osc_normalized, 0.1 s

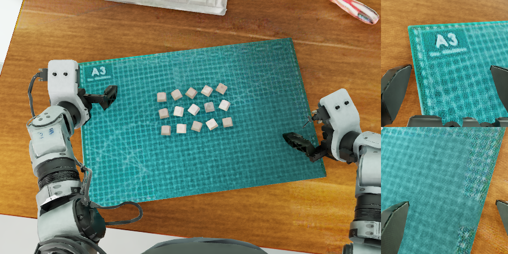R 336 -197 21, 50 46 -74, 46 -86 -23, 82. L 414 210 20, 72 -23 -65, -10 -97 22, 82. Camera 109 19 753, 30 0 -96, 1 -100 0

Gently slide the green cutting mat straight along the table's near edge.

[-0.017, 0.024, 0.000, 0.003, 0.000, 0.002, -1.00, 0.003, -0.010, 0.000, 0.000, 0.000, 0.000, -1.00]
